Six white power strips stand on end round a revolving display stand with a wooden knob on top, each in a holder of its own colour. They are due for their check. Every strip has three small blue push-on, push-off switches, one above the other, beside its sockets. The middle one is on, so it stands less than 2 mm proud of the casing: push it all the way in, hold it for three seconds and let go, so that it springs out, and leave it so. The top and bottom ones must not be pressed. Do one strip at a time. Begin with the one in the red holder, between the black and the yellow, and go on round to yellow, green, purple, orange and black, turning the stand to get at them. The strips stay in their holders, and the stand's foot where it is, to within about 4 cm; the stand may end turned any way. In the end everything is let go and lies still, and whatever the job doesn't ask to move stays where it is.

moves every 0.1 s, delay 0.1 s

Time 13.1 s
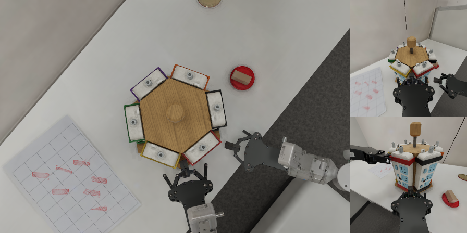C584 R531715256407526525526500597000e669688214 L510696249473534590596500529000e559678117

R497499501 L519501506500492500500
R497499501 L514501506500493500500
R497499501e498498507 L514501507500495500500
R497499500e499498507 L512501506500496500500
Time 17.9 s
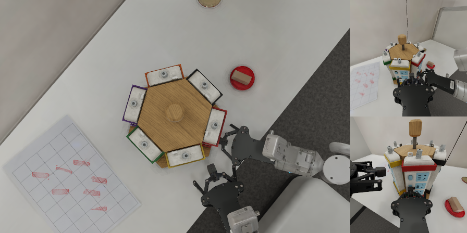C584 R525715259407526525525500597000e663686219 L519696244470534589594499533000e565682112

R500498502 L460498487500511501500
R500498502 L459497490500511501500
R500497502e501498506 L460498494500510501500
R500497502e501498506 L462498498500509501500
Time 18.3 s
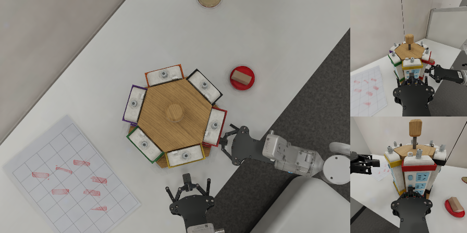C584 R525715259407526525526501597000e663686220 L505696240485534593599499516000e554675110

R500498502 L469498502500508501500
R499498502 L473497503500507501500
R499498501 L484498509500504501500
R499498501 L492498515500502501500
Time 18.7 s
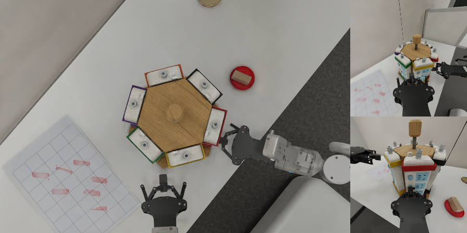C584 R525715260407526525526500597000e663686221 L495696241494534594600500506000e547669116

R502498500 L502498518
R504498499 L503498517
R506499498 L503499510500499501500
R508503497 L503499503
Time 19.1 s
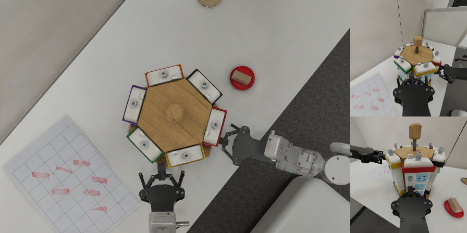C584 R526713259406525525525500597000e664686220 L496696247495534594600500505000e547668120

R508504497 L510500498500495500500
R508504497 L517501496499491500500
R506503497 L528501498500488499500
R505503497 L534501501501487499500
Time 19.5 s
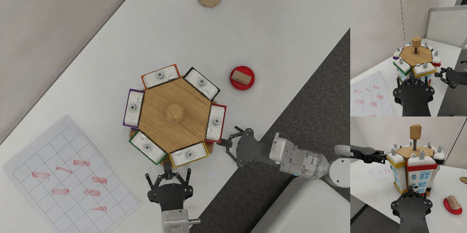C584 R528713258406525525526500597000e666686220 L503695247481534592598501520000e553674117

R503504498 L535501506501487499500
R503504499 L532501508500489499500
R502504500 L524500508500492500500
R502504500 L518500508500493500500
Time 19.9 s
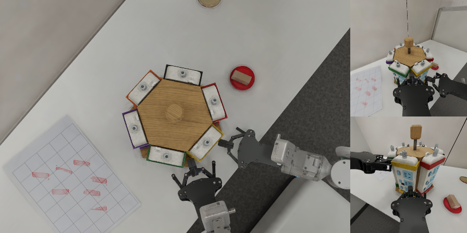C584 R528713257406525525526500597000e667687219 L513695249468534588594500534000e562680117

R502503500 L514501508500494500500
R502503500 L512500507501495500500
R501503499 L509501505500496500500
R500502499 L509501505500497499500
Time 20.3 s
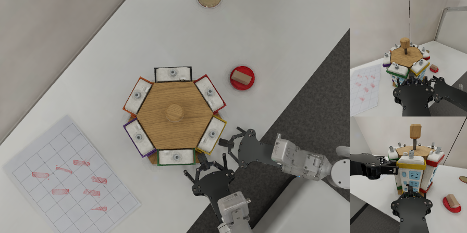C584 R528714258407525525526500597000e667687220 L517695252461534586591500541000e567683120

L506500504
L505500504500498500500
L504501504500497501500
L507501505500497500500
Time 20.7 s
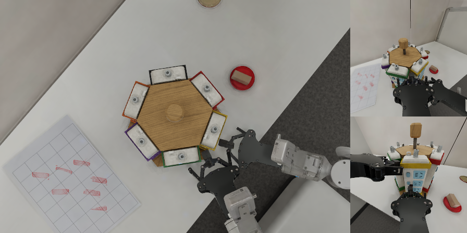C584 R528714257407526525526500597000e667686220 L519695253458534584590500544000e570684122

L505501503
L503501501
hold
hold
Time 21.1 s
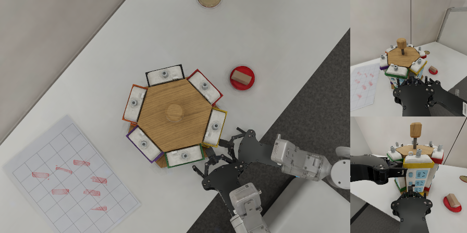C584 R528714258407526525526500597000e667686220 L520695254458534584589500545000e571684123

hold
R498500500
R496500501
R494500501
R492499500
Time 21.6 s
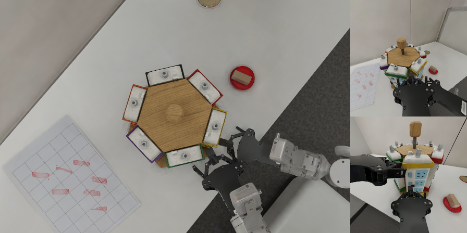C584 R528715258407526525526500597000e666686220 L520695254457534584589500545000e571684123

R492498500
R492498501
R493498501
R493498501
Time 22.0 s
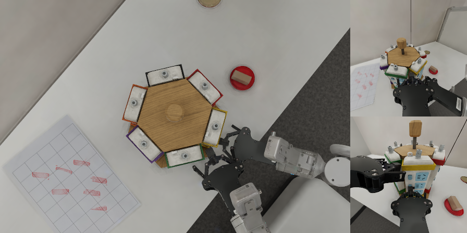C584 R525715259407526525526500596000e664686220 L520695254457534584589500546000e571684123

R495498500
R497498499
R498497500
R498497500
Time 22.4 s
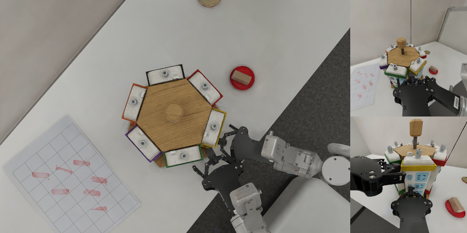C584 R524715259407526525526500597000e663686221 L520695254457534584589500546000e571684123

R498497500
R498497500
R498497500
R498497500
R498497500
R498497500
R498497500
R498497500
R498497500
R498497500
R498497500
R498497500
R498497500
R498497500 L505500495
R498497500 L511500489
R498497500 L506502483499502500500
R498497500 L499502481499504500500e489498477
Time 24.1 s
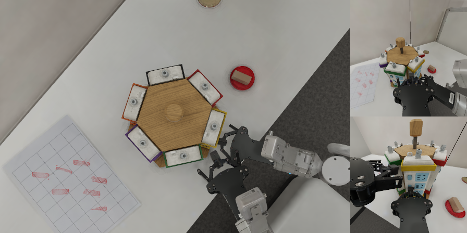C584 R524715259407526525526500597000e663686221 L524695251459534584590500544000e571684119

R498497500 L486500481500506500500e479492476
R498497500 L479500483500509501500
R498497500 L468498484500510501500
R498497500 L463498484500510501500
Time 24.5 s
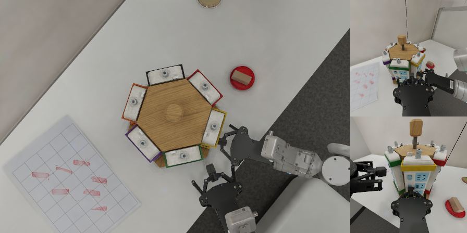C584 R524715259407526525526500597000e663686221 L518696244470535589595499532000e563681111

R498497500 L459497488500511501500
R498497500 L458497491500511501500
R498497500 L458496495500510502500
R498497500 L462497499500510501500
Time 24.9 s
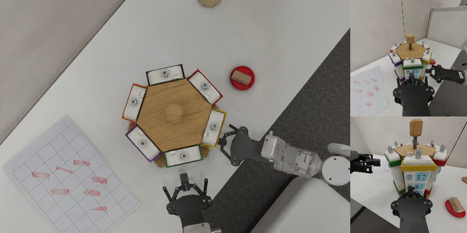C584 R524715259407526525526500597000e663686221 L504696241486534593599499515000e552673111

R498497500 L468497502500509501500
R498497500 L471497503500507501500
R498497500 L484497510500504501500
R498497500 L493496515500502501500
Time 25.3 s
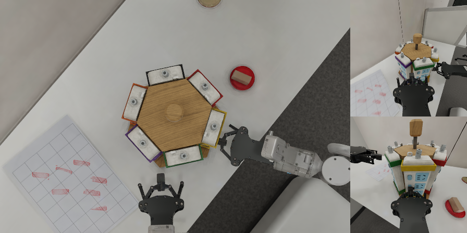C584 R524715259407526525526500597000e663686221 L494696242495535594600500505000e545667117

R501497498 L502497517
R503497497 L502497516
R505498497e507500502 L503498509501499500500
R507501497e508500503 L503497503
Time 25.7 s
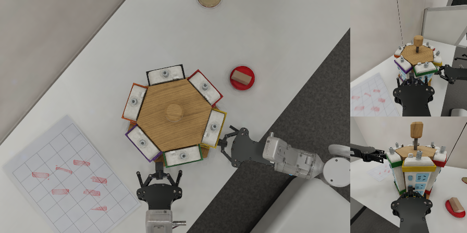C584 R525714258407526525526500597000e664686221 L495696248496534594600500504000e545666121

R507500497 L510499497500494500500
R506500497 L517499496500490500500
R505500498 L529501497501489499500
R504500499 L535501500501487499500
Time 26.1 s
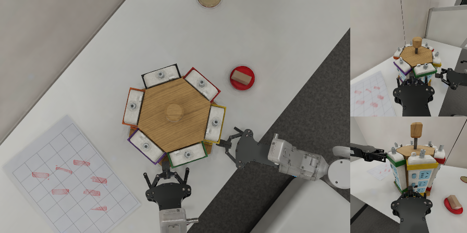C584 R527714257407526525526500597000e666686221 L501695247484534593599501517000e551671118

R503500500 L535501504500487499500
L532500508501489499500
L524499508501491500500
L518500507500493500500
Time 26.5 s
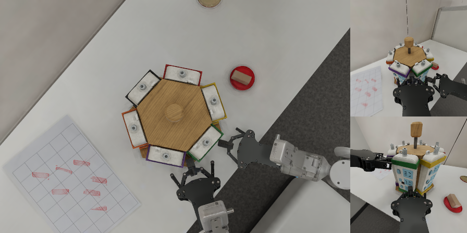C584 R528714257407526525526500597000e667686221 L512696249468534588594501534000e560679117

L514500507500494500500
L512500507500495499500
L510500506500496499500
L507499505501497500500
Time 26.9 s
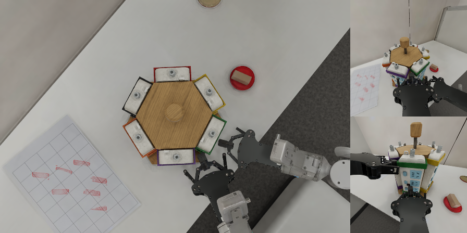C584 R528714257407526525526500597000e667686221 L517696252462535586591500541000e566682120

L505500503501498500500
L504500503500497500500
L504500504500497500500
L507499506500497500500
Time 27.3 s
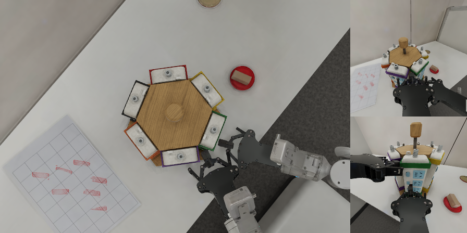C584 R528714257407526525526500597000e667686221 L519696253458534584590500544000e568683122

L504500504
L502501501
hold
hold
